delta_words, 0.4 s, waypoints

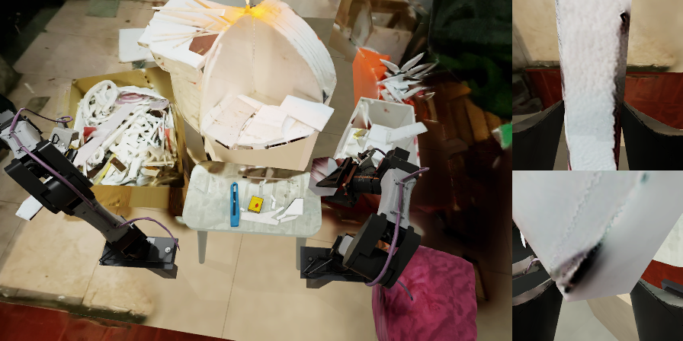R 221 810 359, -68 64 36, 54 77 -36, 63. L -615 854 416, -12 99 11, 96 14 -25, 54. Camera 1389, 2 89 46, 100 -2 0

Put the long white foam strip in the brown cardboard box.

R left 61 up 43 near 9 tipnear 1 ccw 1 tipleft 12 close 40 L right 62 down 112 away 127 tipaway 11 ccw 7 tipright 8 close 40
